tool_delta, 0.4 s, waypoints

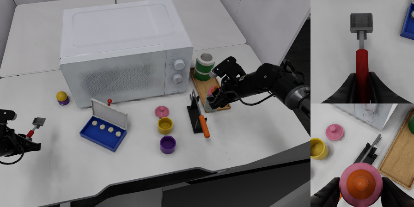R 195 600 478, -37 83 42, 75 -1 66, 46. L -389 646 337, 5 84 53, 99 1 -11, 14. Camera 796, 0 80 59, 100 0 0

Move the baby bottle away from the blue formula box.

R441652495495503506493 L500500500500500500486
